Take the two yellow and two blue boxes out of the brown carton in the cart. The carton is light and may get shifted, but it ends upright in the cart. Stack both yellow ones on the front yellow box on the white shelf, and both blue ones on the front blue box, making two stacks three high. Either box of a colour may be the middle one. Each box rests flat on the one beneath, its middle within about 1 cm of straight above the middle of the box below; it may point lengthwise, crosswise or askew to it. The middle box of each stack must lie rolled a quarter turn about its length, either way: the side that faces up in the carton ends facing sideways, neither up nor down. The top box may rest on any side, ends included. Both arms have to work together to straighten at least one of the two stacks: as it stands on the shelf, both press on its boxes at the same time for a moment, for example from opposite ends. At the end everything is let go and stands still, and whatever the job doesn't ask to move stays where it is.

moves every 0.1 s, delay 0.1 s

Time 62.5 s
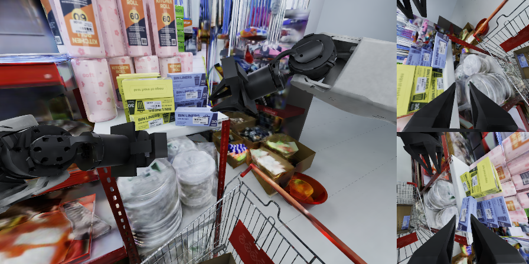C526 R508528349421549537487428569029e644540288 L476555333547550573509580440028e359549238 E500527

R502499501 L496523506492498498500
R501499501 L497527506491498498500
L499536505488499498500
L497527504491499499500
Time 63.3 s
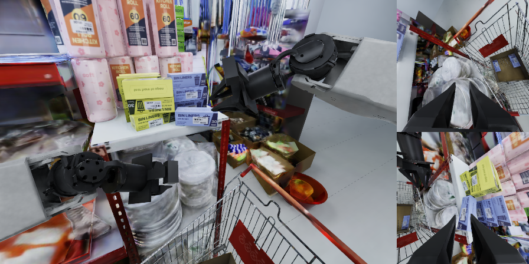C526 R509528349421549537488428569029e644540288 L482578331554563556508562422028e360553243 E500527

L497530505491498499500
L499539503489498499500
L501541502488499499500
L498526504492499500500
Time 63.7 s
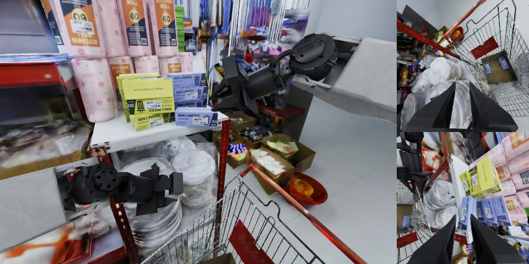C526 R509528349421549537488428569029e644540288 L485592330558568544507550414028e362557247 E500527

L498525506492498501500
L500530504491498500500
L502538503489498500500
L499529502492498500500
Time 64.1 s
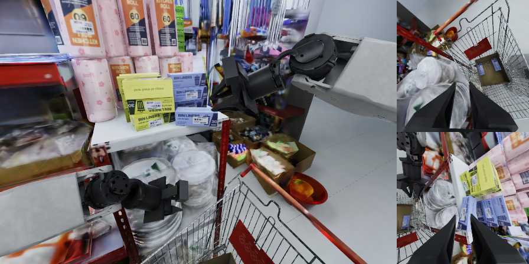C526 R509528349421549537488428569029e644540288 L489603329560572535506540408028e364560252 E500527

L499526504493497501531
L501530503492497501531
L502538503490497501519
L500530501492498501500e506515507
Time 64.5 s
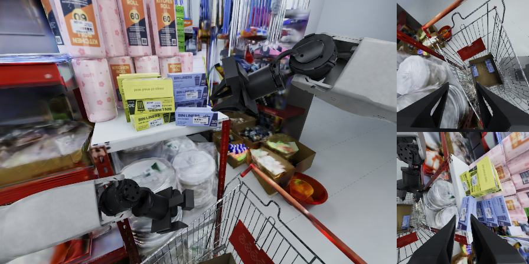C526 R509528349421549537488428569029e644540288 L492611328561574529506532405057e366564256 E500527

L500527502493497502500e506516506
L502533502492496502500
L503544499489496503500
L501531499492497503500
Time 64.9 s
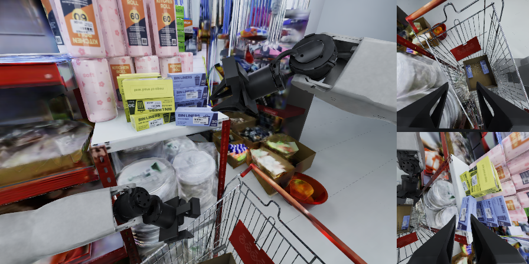C526 R509528349421549537488428569029e644540288 L496622327561576522506522403058e369569260 E500527

L501526501494497503500
L502531502493496503500
L504538501492495504500
L502531498493497503500
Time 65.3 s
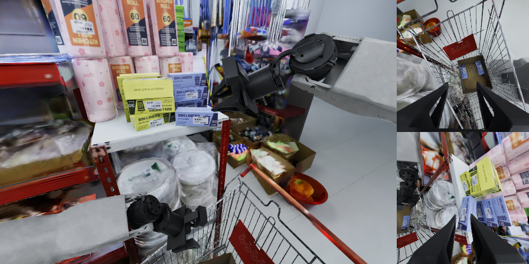C526 R509528349421549537488428569029e645540288 L500632325560578516508514401058e373574265 E500527

R502505497502500499540 L503528498494497503500e509517505
R504512494504499498540 L504531500494495504500e512520506
R505517491504498498535 L505539498492494505500
R504512495502499499516 L503531494493497505500
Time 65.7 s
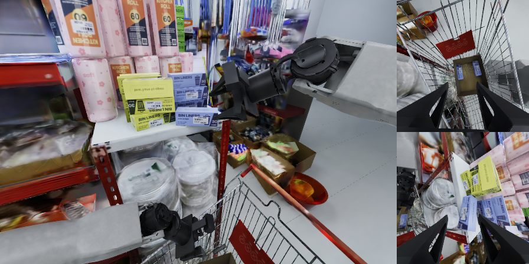C526 R510531348422549539487426566067e646541287 L505642324559580512510507401058e377581269 E500527

R506518493504498498507 L504527497494497505500
R507526488507497496500 L505530499494495505500
R510535483508496495500 L506537499494494506500
R508524489504498497500 L503529495494496505500
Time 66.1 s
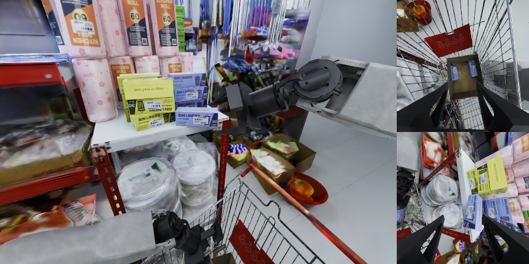C526 R512541344423549541480421558078e650545282 L511654321555583507514499401058e384588273 E500527

R507521490504498497500 L504528494494496505500
R508525489507498497500e510515487 L506530498495495506500
R508531483509496496500e513518484 L508536498494494507500
R507528488503498497500 L505527495495496505500
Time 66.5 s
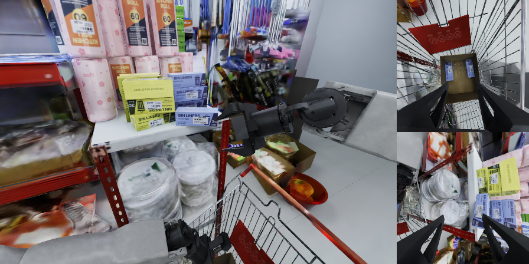C526 R514548341424548544476416550078e654548278 L516663318552585504517494402058e389594276 E500527

R507527490503498497500 L504528494495497506500
R508525488507497497500 L505532496495496507500
R508531483508496495500 L507537498494494507500
R508526488503498496500 L505527494495496505500
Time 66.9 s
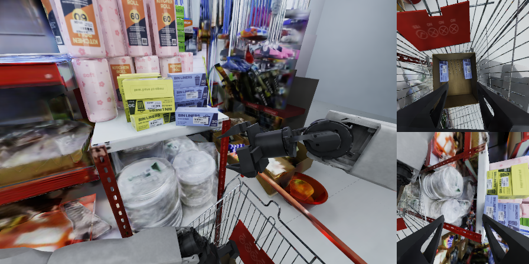C526 R518562336425548546469414540078e658553272 L523674316548588500522488403058e397602278 E500527

R507522489505498497500 L503528493495497505500e513507506
R507524488508497497500 L503533496495496506500e516507507
R509532483508497496500 L503537501496495507500
R507526488503498497500 L502523503498497505500
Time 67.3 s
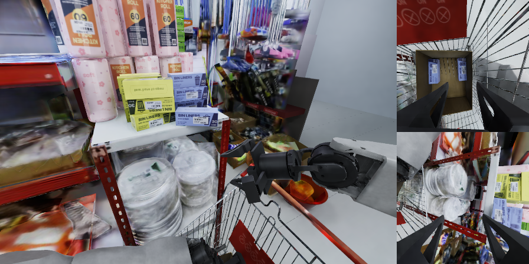C526 R520570333426547548465412531078e661556267 L527684311545589496525483405058e403607280 E500527

R506522489504498497500 L500527497496498505500
R507524488507497497500 L497534497496497505500
R508531484508497496500e508515480 L496543499496496506500
R508527487503498496500e506513485 L494532497497498505500
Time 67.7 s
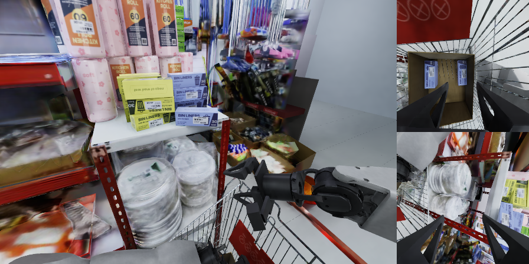C526 R522580329426545550460411522078e664559262 L531693311543590494528481406058e410612281 E500527

R507526488504498497500 L495530498498499504500
R508528487507497496500 L494532502499498503500
R510533484507497496500 L492540506499497504500
R507525488503498497500 L490530502498498504500
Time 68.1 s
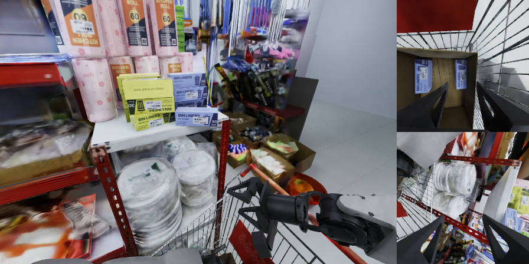C526 R525591324427544552455412512078e666564256 L533703310542590493529479407058e414616280 E500527

R506522488504498497500 L489531499498499504500
R507525488507497496500 L490533502499499503500
R508531484507497496500e505514480 L488538506500498504500
R508526488503499497500e503514483 L488530502500499504500e506513488
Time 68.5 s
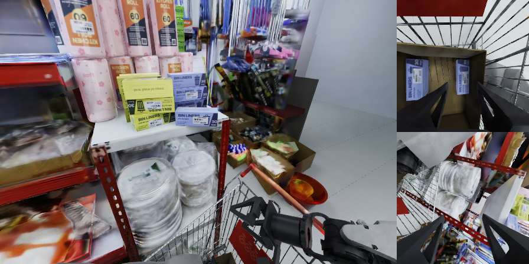C526 R528601320427543553450413503078e668567251 L534714310541591492530479407058e418620279 E500527

R506521489504499498500e503512485 L488525500499499503500e504514486
R505524487503498497500 L487525500499498503500
R505522489501498497500 L486525500499499504500
R504513493502499498500 L487521502499499504500
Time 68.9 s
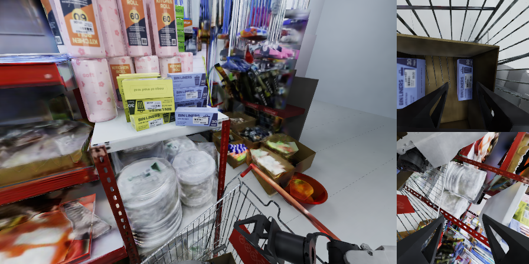C526 R530610316428543554447415497078e669571246 L534722310541591493530479407058e422624276 E500527

R503508496503499499500 L488516503499499503500e502507491
R503507496 L488514503500499503500e501508489
R503508496501500499500e501506492 L486515500499498503500
R503507497e500507492 L486516498498499504500
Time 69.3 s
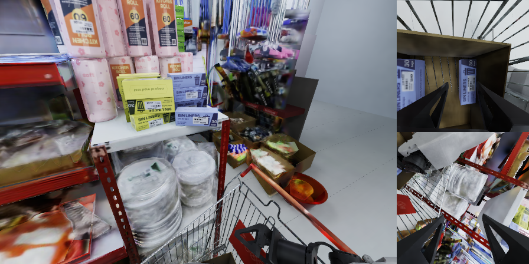C526 R530613314428542554446416493078e669572244 L534726311541591493529480407058e424627274 E500527

R503511495501499499500 L486514501499499503500
R503513494 L488513503500499503500
R503506498 L487510503499499503500
L486508502499498504500e498503493
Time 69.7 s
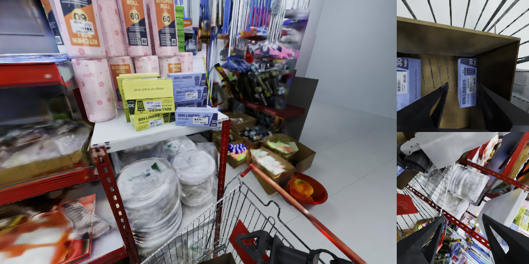C526 R531617313428542555445417492078e669574241 L534729310541591492529479407058e425628273 E500527

L486507502499498503500e497503493
L486508501499499503500
L485508500499499504500
L485507502500499504500
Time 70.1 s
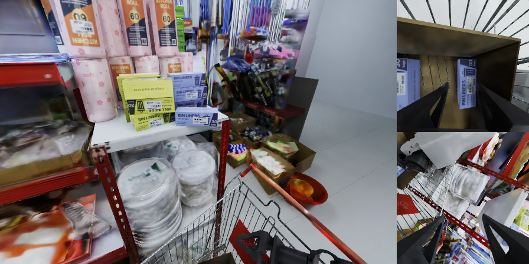C526 R532617313428542555445417491078e669574241 L534729310542591492529478407058e425629272 E500527

L490503503
L493502502
L495501501
L497500500
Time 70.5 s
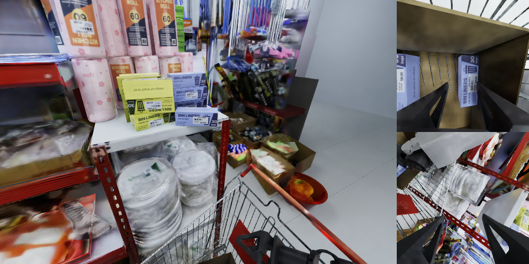C526 R532617313428542555445417491078e670574241 L532731310540591492530479407058e425629272 E500527

hold
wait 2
L500504499
L499510498
L499517497499500500500
